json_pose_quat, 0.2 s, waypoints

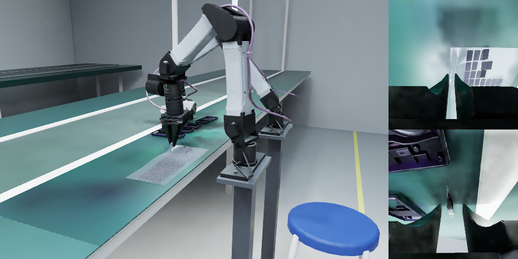R 399 -245 13, -5 -22 -97, 98 -17 -1, 34. L 263 162 26, -1 -17 -98, -100 0 1, 8. Camera -227 1099 348, 39 -88 -26, -91 -40 0
{"right": {"position": [0.399, -0.245, 0.013], "rotation": [0.071, 0.761, 0.639, -0.090], "gripper": 0.034}, "left": {"position": [0.263, 0.162, 0.026], "rotation": [0.065, 0.705, -0.703, 0.059], "gripper": 0.008}}

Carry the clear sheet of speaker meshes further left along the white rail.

{"right": {"position": [0.398, -0.246, 0.012], "rotation": [0.068, 0.764, 0.635, -0.091]}, "left": {"gripper": 0.022}}
